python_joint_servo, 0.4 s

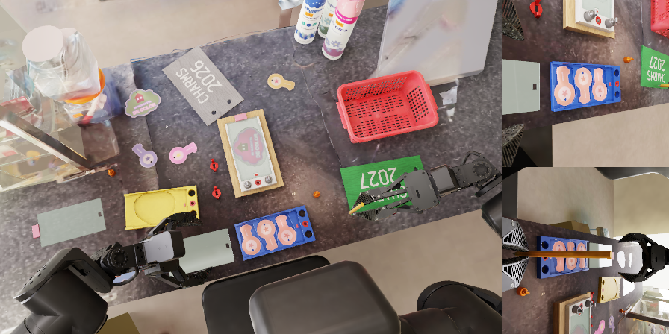R joints 56 -59 -41 -132 -36 3 70, 226 -207 92, -1 87 -50, 100 1 -1, 6. L joints -95 97 -110 -150 44 28 -40, 236 128 62, 0 -69 -73, -100 1 -1, 94. Camera 166 54 931, 25 -6 -97, -25 -97 0
right.servo_j([0.977, -1.027, -0.708, -2.304, -0.631, 0.044, 1.227])
right.gripper.move(0.006)
left.servo_j([-1.664, 1.698, -1.918, -2.621, 0.761, 0.490, -0.705])
left.gripper.move(0.094)

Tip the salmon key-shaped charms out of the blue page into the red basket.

right.servo_j([0.957, -0.962, -0.788, -2.198, -0.654, -0.006, 1.381])
right.gripper.move(0.000)
left.servo_j([-1.542, 1.413, -2.064, -2.501, 0.837, 0.201, -0.381])
left.gripper.move(0.095)
